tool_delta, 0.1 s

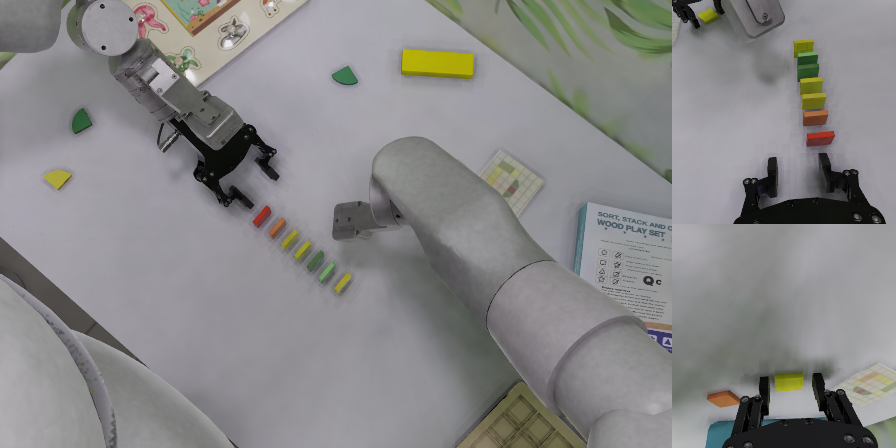R 177 988 197, 37 93 -1, 4 0 100, 40. L -99 982 274, 60 63 -50, -65 0 -76, 40. Camera 1004, 0 98 22, 100 0 0

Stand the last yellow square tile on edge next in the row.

R500500499500500500494 L500500500500500500500
